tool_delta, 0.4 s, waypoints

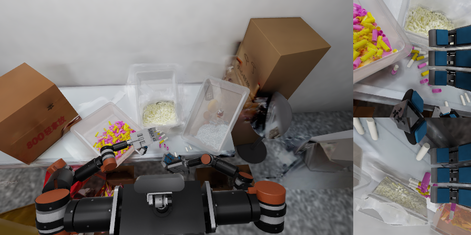R 8 1369 520, -4 24 97, 100 2 3, 20, tips -99 -69 133, -92 -100 128, -67 -117 125, -40 -131 120. L -180 1200 546, -16 92 36, 62 -19 76, 20, tips -100 70 133, -91 102 127, -64 116 124, -36 127 116. Camera 1370, 1 84 53, 100 -1 0

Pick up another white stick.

R501497501500500500492t500496497i507510491m506511491r506510491 L500500500500500500503t499500500i501499499m501499499r501499499
